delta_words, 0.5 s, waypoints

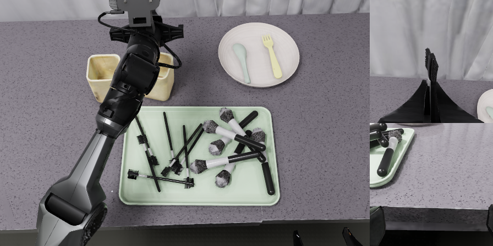R 279 822 167, -7 33 94, 100 3 6, 100. L -77 598 578, 4 34 94, 100 -7 -2, 4. Camera 857, -1 88 47, 100 1 0

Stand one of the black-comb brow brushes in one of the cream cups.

R right 0 L right 5 down 89 away 5 tipnear 7 tipleft 3 close 4
